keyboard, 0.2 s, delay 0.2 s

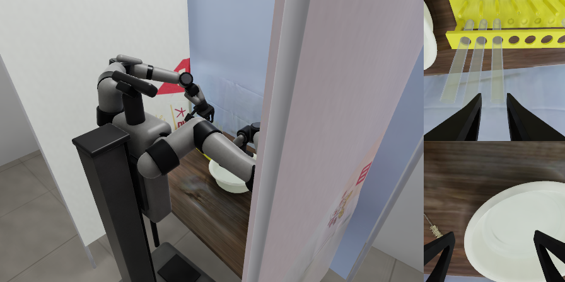R 112 742 871, 2 100 -1, -74 2 67, 89. L -11 685 1193, 36 91 23, -56 1 83, 28. Camera 909, 0 56 83, 100 0 0

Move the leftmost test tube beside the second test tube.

L> d1 r1
